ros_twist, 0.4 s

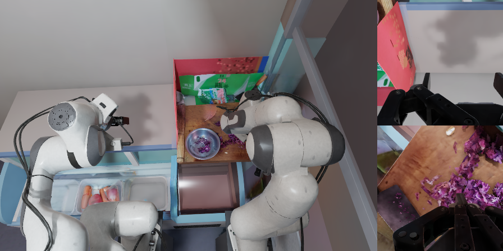R 459 -246 76, -2 1 -100, 75 66 -1, 0. L 345 314 405, 48 0 -88, -3 100 -2, 87. Camera -102 -1 1136, 51 2 -86, 0 -100 -2

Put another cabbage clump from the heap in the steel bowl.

right_twist: {linear: {x: 0.004, y: -0.012, z: -0.060}, angular: {x: 0.00, y: 0.00, z: 0.00}}
right_gripper: {position: 0.000}
left_twist: {linear: {x: 0.000, y: 0.000, z: 0.000}, angular: {x: 0.00, y: 0.00, z: 0.00}}
left_gripper: {position: 0.087}
